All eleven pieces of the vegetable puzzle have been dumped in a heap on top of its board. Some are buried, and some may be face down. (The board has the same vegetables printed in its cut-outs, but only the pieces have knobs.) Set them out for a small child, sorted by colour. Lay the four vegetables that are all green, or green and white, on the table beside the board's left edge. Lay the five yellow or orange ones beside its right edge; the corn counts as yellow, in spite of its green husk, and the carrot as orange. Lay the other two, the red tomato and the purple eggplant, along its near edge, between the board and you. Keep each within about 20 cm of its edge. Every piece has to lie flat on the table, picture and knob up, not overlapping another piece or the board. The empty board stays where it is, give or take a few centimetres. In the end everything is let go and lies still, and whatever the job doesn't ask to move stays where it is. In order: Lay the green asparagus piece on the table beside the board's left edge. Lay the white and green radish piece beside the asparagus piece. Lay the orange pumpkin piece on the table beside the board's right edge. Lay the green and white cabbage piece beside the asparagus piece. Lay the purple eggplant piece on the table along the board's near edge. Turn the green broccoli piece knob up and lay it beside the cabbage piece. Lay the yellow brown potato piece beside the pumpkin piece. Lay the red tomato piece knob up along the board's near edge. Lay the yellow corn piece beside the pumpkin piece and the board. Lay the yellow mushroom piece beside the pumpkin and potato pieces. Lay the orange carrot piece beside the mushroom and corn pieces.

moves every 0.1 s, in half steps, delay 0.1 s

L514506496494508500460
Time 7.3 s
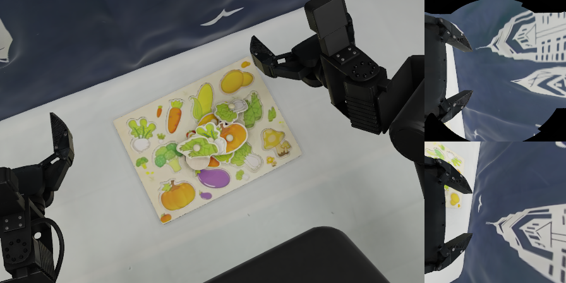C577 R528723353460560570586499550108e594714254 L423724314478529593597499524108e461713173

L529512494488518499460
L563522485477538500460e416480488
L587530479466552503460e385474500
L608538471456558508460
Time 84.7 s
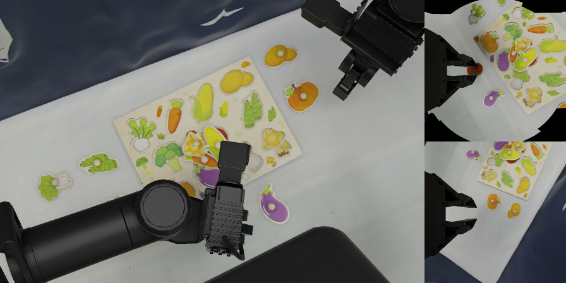C577 R563757336500600500562500578032e616659300 L504770269500600499599500486025e426689243

R481500488e494488507 L456418502
R453502474499500504500e486494511 L409440505
R435500465 L376468504e407418454
R407502448498500506500 L352490501e407414440
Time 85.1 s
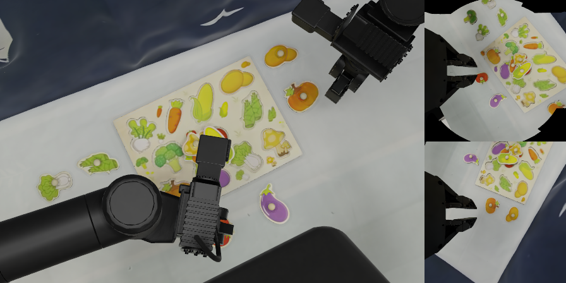C577 R555757332499600500563500578027e613659302 L489758269501600500599499485025e414677239

R393504438498500508500 L350492500
R390506433498498508500 L351498496
R391508431498498506500 L353498497
R389506430498498506500 L363498500
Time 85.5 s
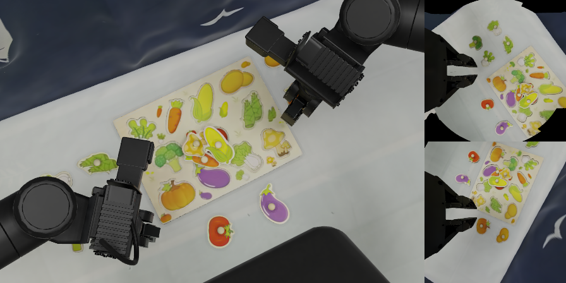C577 R533757321495600500564503577027e605664306 L461758267501600500599499484025e401665226

R390506428498498508500 L377496502
R403506439498498508500e444542505 L414496502
R418506445496498505500e448542500 L444496505
R440502462 L476496503
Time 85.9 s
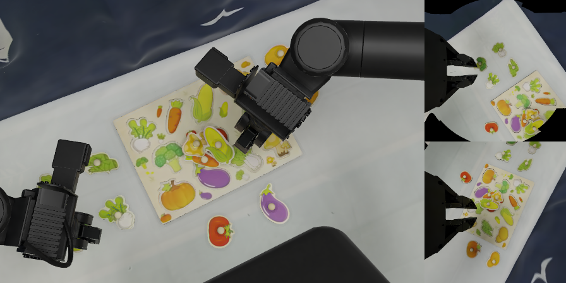C577 R516758310491600500562506578027e596670308 L444758267500600500599500484025e396660217

R461500476 L489496503
R486500492 L497498503
R495502496 L497498503
L497498503
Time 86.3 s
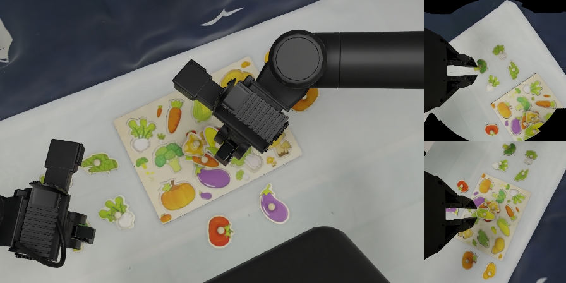C577 R509758306490599499562507578027e590673308 L442758267500600500599500485025e396659216

L497498503
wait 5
R495504503
R490510507
R477524514501500502500
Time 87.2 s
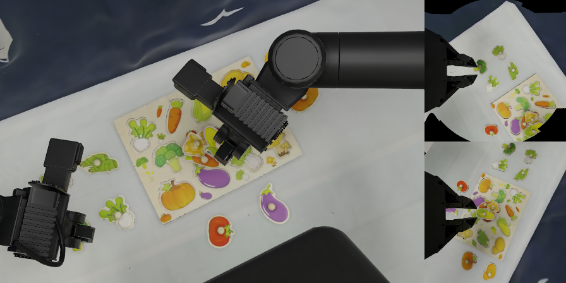C577 R508759307490599499563508578027e589674308 L441758267500600500599500485025e396659216

R470538518
R476542512
R484540506
R493532502
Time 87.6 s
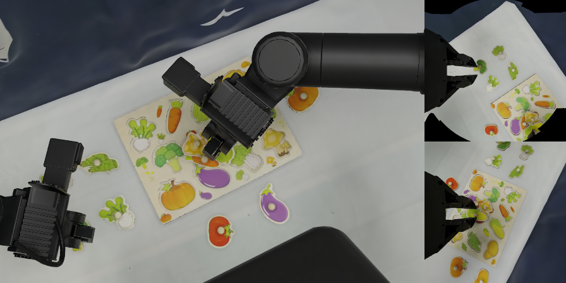C577 R503766310488599499563508578027e584676308 L441758267500600500599500485025e396659216

R498524499
R501512498
R503504497
hold
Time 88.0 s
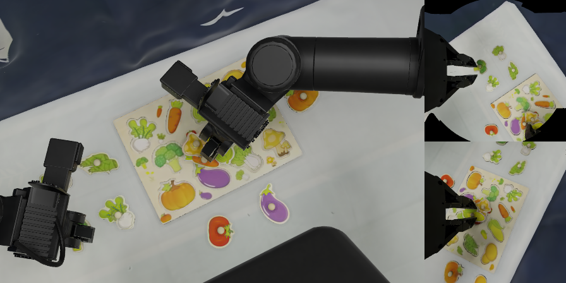C577 R503770310489599499563508578027e582677307 L441758267500600500599500485025e396659216

hold
R501500498500500500474
R501500498500500500474
R502502501500500500482
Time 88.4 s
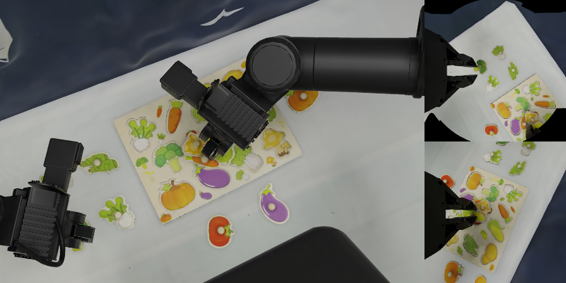C577 R502769309488599499563508578012e583677307 L441758267500600500599500485025e396659216

R502502501500500500489
R502502501500500500489
R502502501500500500489
R502488501
R502474501
R522446504501500498490
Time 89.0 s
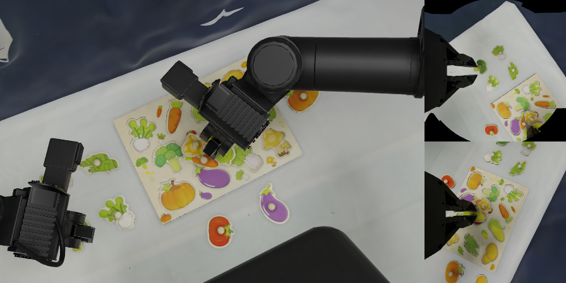C577 R503769309489599499563508577012e584677307 L441758267500600500599500485025e396659216

R543426510
R586452519503500497490
R621486521502500492490
R640504520501502490490
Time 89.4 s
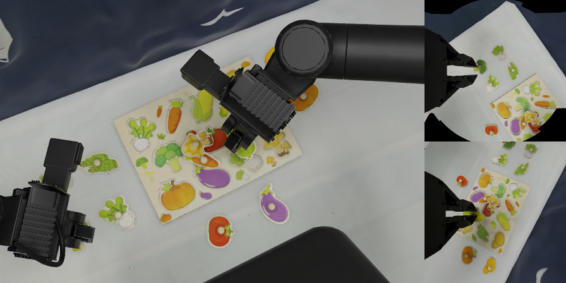C577 R519759311492600499563505578012e596671306 L441758267500600500599500485025e396659216

R639506517501502490490e594482465
R635512516500500492490e587486459
R630520513500500494490
R593536510
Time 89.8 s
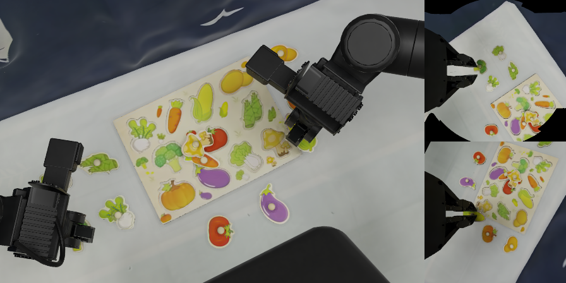C577 R547763315498600500563501578012e612668300 L441758267500600500599500485025e396659216

R555550505
R520542497
R508530500
R499514502
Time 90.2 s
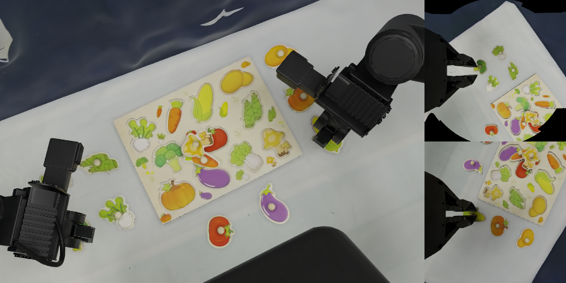C577 R554770315499600500563501578012e617668297 L441758267500600500599500485025e396659216

R498504499
hold
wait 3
R498500501501500498515
R498500499501500498515
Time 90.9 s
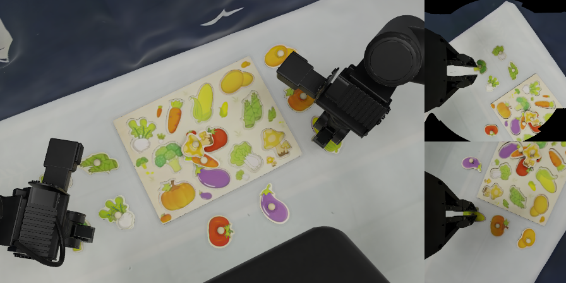C577 R554771315500600500563500578013e617668297 L441758267500600500599500485025e396659216

R498488499500500500513
R499474502500500500506
R485446502
R466426501
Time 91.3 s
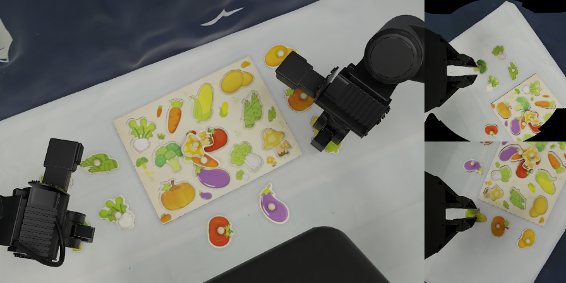C577 R553767314500600499563501577026e615668298 L441758267500600500599500485025e396659216

R420440496501500502500
R384466489499498504500
R366488480495498503500
R368496482496498501500
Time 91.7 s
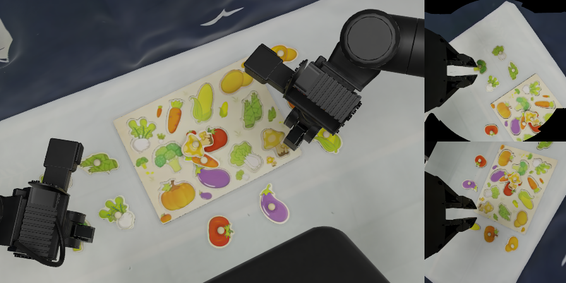C577 R534758312499600497564503577026e604669303 L441758267500600500599500485025e396659216

R368498481496498501500e390536526
R368498481497498503500e388530520
R380498482
R398498485498498501500
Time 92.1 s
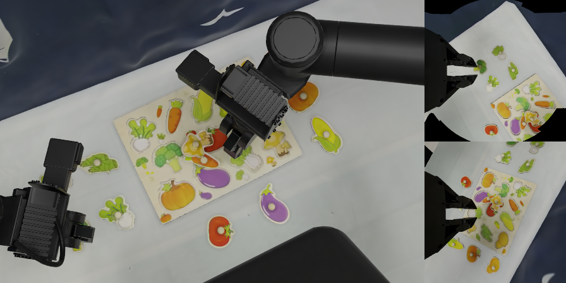C577 R508758308497600495563506577026e585675308 L441758267500600500599500485025e396659216

R432498491
R456498495
R482500499
R494500498e492488506
